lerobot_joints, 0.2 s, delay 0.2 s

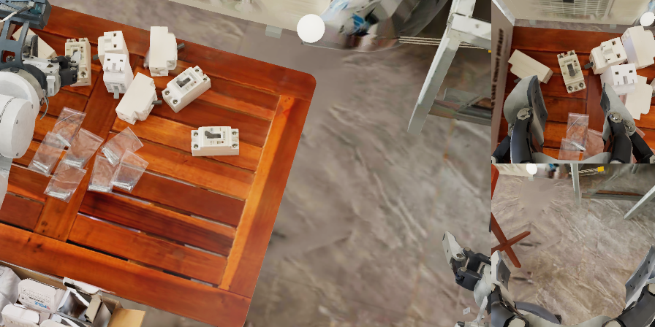R joints -99 -78 95 -126 -77 -4 66, 459 -251 206, 81 10 -58, 13 -99 0, 126. L joints 74 -64 -86 -72 62 0 -39, 588 434 127, 77 8 -63, 10 -99 0, 61. Camera 157 -1 1104, 33 10 -94, 29 -96 0
{"right_j1.pos": -98.5, "right_j2.pos": -78.0, "right_j3.pos": 95.0, "right_j4.pos": -126.4, "right_j5.pos": -76.8, "right_j6.pos": -4.0, "right_j7.pos": 66.0, "right_grip.pos": 100, "left_j1.pos": 74.3, "left_j2.pos": -64.2, "left_j3.pos": -86.0, "left_j4.pos": -72.4, "left_j5.pos": 62.1, "left_j6.pos": -0.1, "left_j7.pos": -39.3, "left_grip.pos": 49}

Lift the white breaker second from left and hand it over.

{"right_j1.pos": -98.5, "right_j2.pos": -78.0, "right_j3.pos": 95.0, "right_j4.pos": -126.4, "right_j5.pos": -76.8, "right_j6.pos": -4.0, "right_j7.pos": 66.0, "right_grip.pos": 100, "left_j1.pos": 72.2, "left_j2.pos": -67.5, "left_j3.pos": -84.8, "left_j4.pos": -68.4, "left_j5.pos": 64.5, "left_j6.pos": 4.8, "left_j7.pos": -37.4, "left_grip.pos": 36}
